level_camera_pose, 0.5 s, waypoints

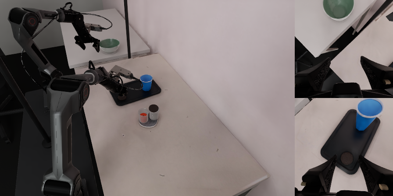R -135 643 732, 31 82 48, 83 2 -56, 61. L -340 558 1029, 10 95 30, 95 0 -31, 94. Camera 702, 0 69 73, 100 0 0
R466661433531582548583502444061 L415639507510595530595500469094

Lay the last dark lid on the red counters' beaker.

R466673433532582548584500445061 L415640507510595530595500469094
